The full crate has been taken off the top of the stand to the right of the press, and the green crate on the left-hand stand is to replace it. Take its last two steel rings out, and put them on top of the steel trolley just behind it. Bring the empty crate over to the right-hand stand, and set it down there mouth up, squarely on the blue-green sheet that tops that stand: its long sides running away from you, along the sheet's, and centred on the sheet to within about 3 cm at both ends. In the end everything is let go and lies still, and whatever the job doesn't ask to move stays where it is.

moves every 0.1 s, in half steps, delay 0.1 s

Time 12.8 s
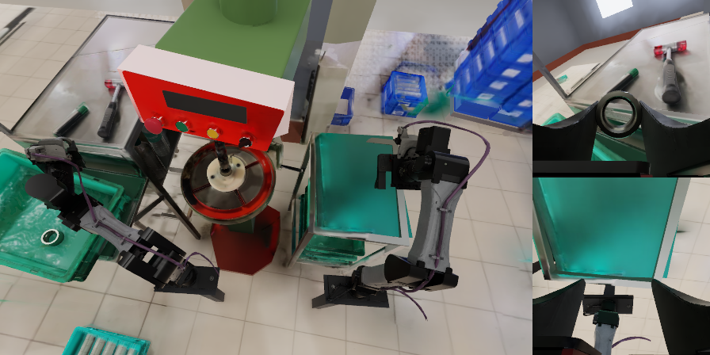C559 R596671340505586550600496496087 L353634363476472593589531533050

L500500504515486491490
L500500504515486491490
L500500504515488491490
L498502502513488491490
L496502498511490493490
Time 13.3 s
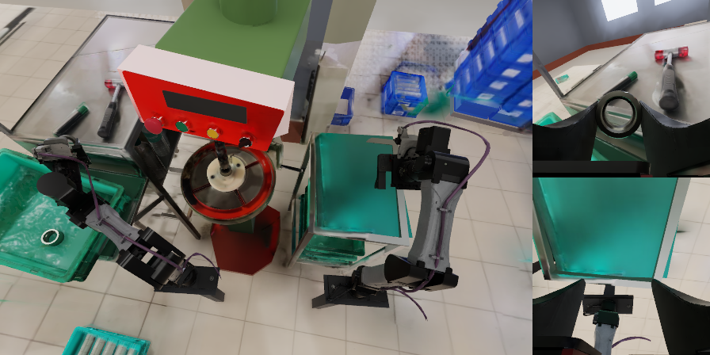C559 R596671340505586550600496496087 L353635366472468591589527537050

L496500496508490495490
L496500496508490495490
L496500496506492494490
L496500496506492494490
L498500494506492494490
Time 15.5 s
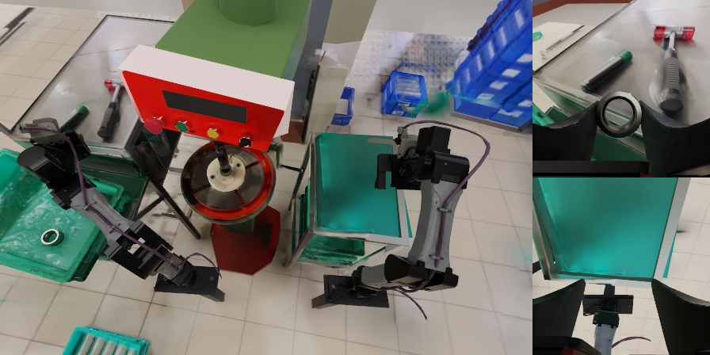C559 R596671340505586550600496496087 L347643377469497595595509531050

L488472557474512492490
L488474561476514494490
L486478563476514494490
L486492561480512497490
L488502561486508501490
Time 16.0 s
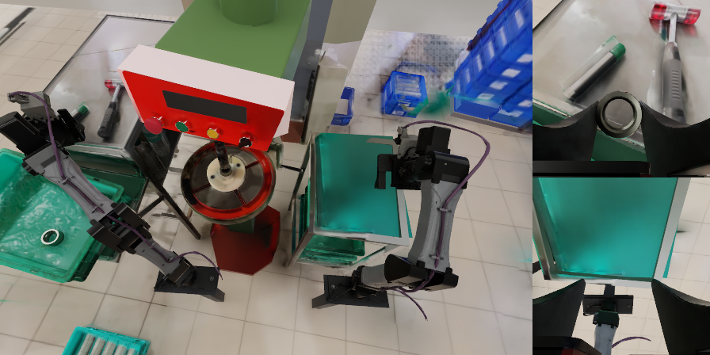C559 R596671340505586550600496496087 L343647390480527594598497521050

L492512552492504505490
L493518542495500508490
L497518520499496510490
L495514508501494510490
L502510496500494506490
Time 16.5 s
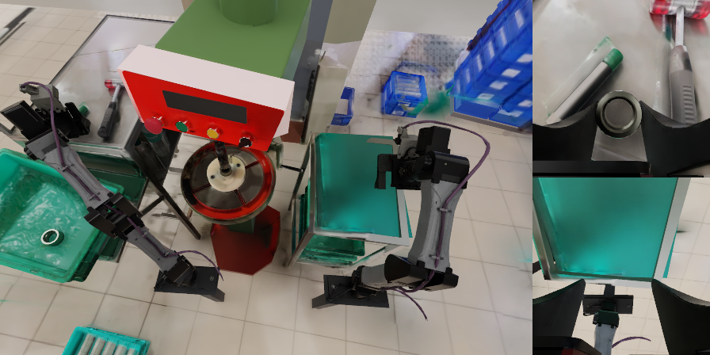C559 R596671340505586550600496496087 L342653399483530594598498519050

L509498491498496504490
L507498492498496504517
L504498494498496504517
L504498494498496504515
L506490494
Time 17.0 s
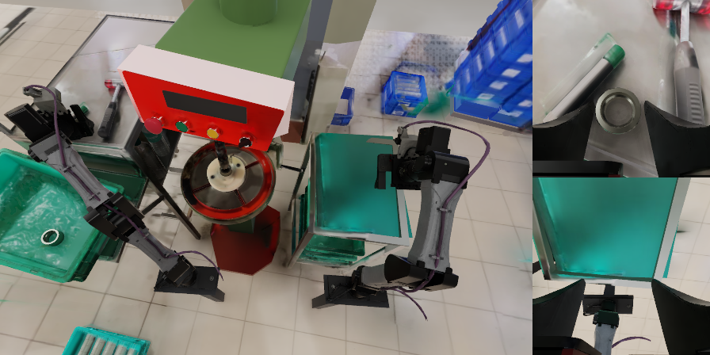C559 R596671340505586550600496496087 L342655399482531593598499520065

L506490494
L506490494
L506488494
L509474489500498504500
L509462481500500502500
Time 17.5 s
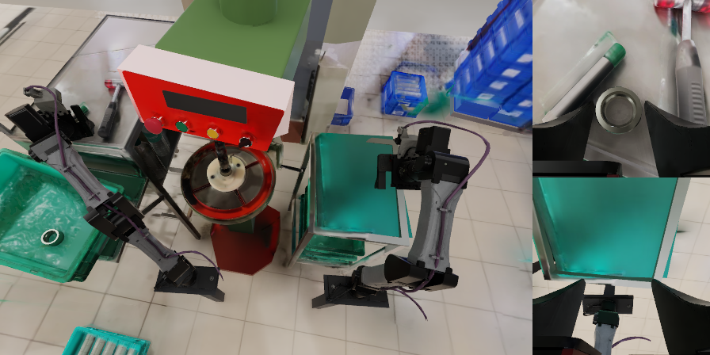C559 R596671340505586550600496496087 L342656398482532593598498520065

L511442455500500500500
L511432437502502500500
L498444422504488500500
L492452419506474502500
L500464440504476502500
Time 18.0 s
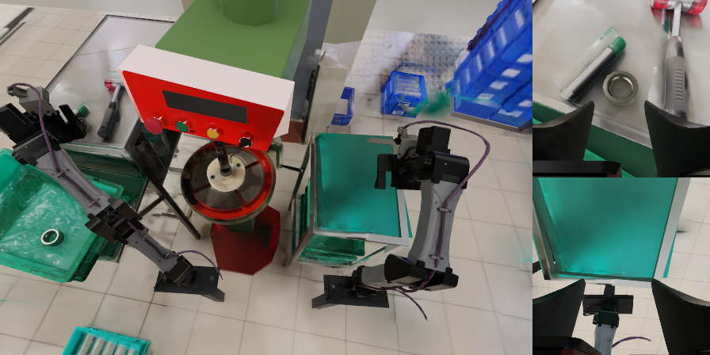C559 R596671340505586550600496496087 L342648387479534592597495524065

L500462440506466502500
L492472439506456500500
L485488431502446496500
L479490426502442496500
L475490426504438496500
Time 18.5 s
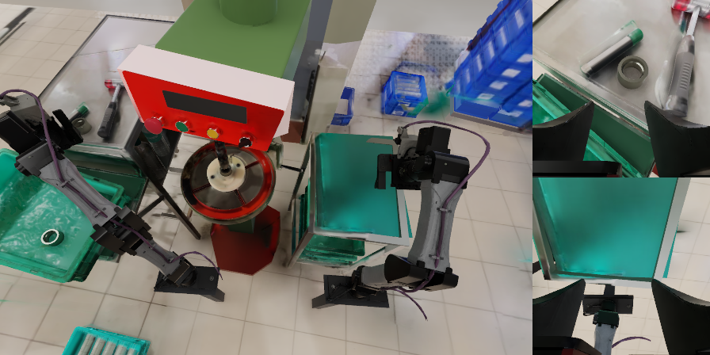C559 R596671340505586550600496496087 L342645378462532587591495542065

L475492426504438496500
L475492426504436496505
L477492426504436496505
L477492424506436498500
L481492426506438498500
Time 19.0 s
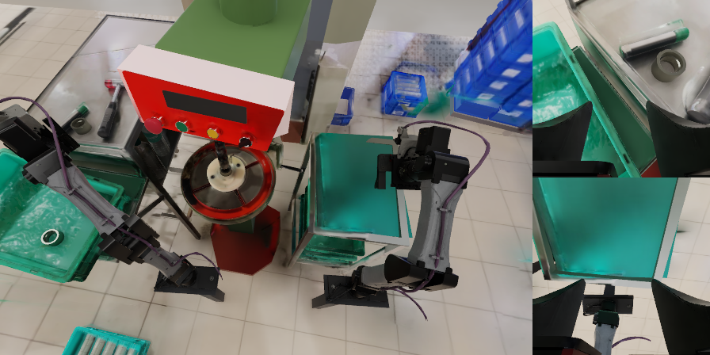C559 R596671340505586550600496496087 L335646363434534566568492572069

L483496427506438498500
L485500427506438498500
L485506425504436498500
L487508423504436500500
L488514419504436500500
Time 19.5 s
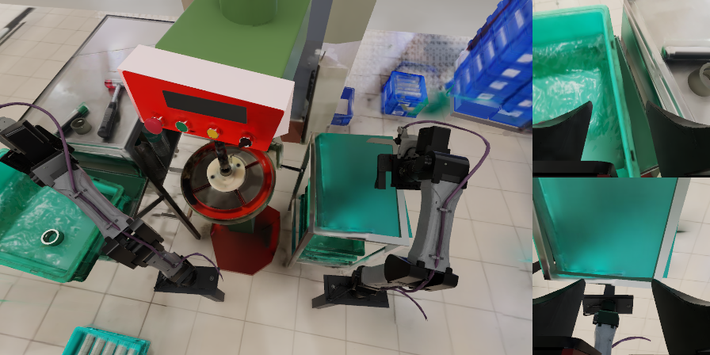C559 R596671340505586550600496496087 L331649351416536541540491591069

L490518417506436500500
L490524419506436500500
L492528419506436500500
L494536421506436500500
L494540419506436502500
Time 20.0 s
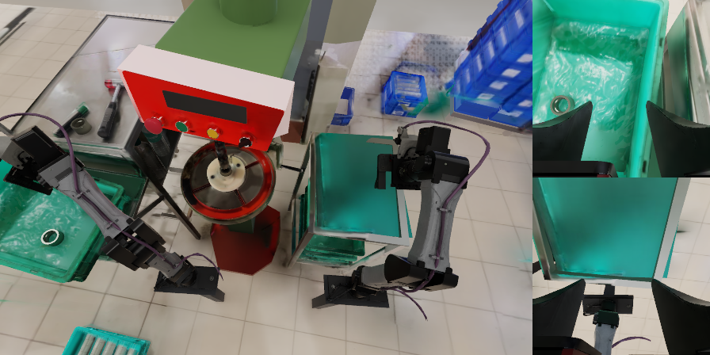C559 R596671340505586550600496496087 L328656339408538513509490599069

L494548421506438502500
L494554421504438504500
L496538438504452504500
L494544437502452504500
L491554435502452504500
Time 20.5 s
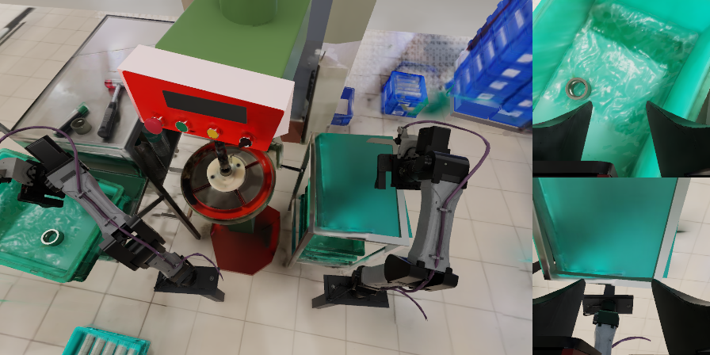C559 R596671340505586550600496496087 L327666327409540486479488597069

L492558441500456502500
L490564443498456502500
L492562445498456502500
L492560445498456502500
L495542458498466504500
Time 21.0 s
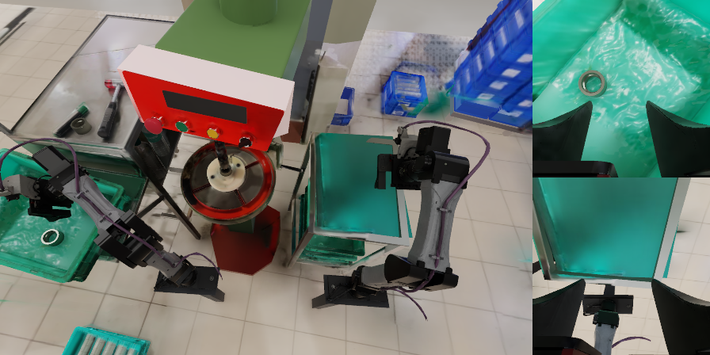C559 R596671340505586550600496496087 L326678318416542466458488590069

L495532462500470506500
L497528462498474506500
L497530462496474504500
L498532466494476502500
L498526470496478504500
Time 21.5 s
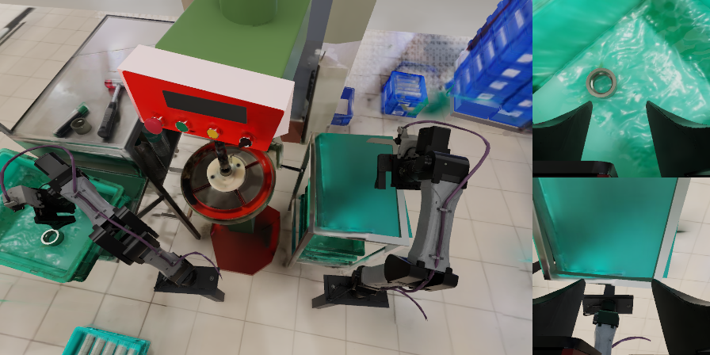C559 R596671340505586550600496496087 L325685313422543455445487583069

L498520472496480504500
L500516470496482504500
L498518472494482504500
L498516472494484504500
L500512476492486503500
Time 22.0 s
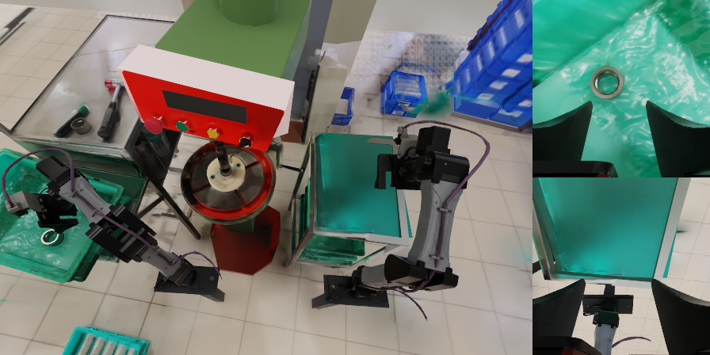C559 R596671340505586550600496496087 L325688311425544451440486579069

L500508478492488503500
L501504480492490503500
L501502482492492503500
L501502482492492503500
L501502482492492503500
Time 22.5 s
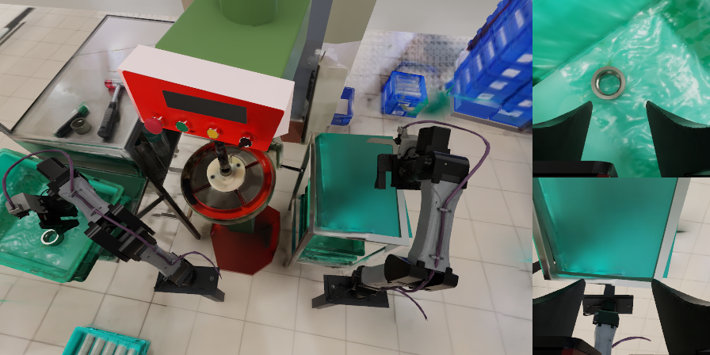C559 R596671340505586550600496496087 L325689310426544449438486577069

L501502482492492503500
L501502482492492503500
L501502482492492503500
L501502482492492503500
L501502482492492503500
L501502482492492503500
L501504484492494501500
L501504488494496502500
L501504490
